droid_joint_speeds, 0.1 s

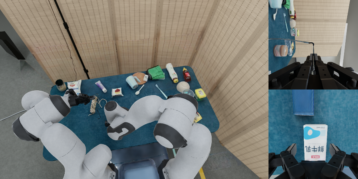R joints 41 12 11 -140 -3 153 13, 296 147 84, 1 3 -100, -4 -100 -3, 74. L joints 42 27 -5 -120 -63 72 15, 463 297 244, 9 -99 5, 0 5 100, 3. Camera -126 19 1161, 57 -2 -82, -6 -100 -2

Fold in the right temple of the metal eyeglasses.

[-0.57, -0.16, 0.30, -0.02, 1.53, 0.39, -1.71, 0.60, 0.00, 0.00, 0.00, 0.00, 0.00, 0.00, 0.00, 1.00]
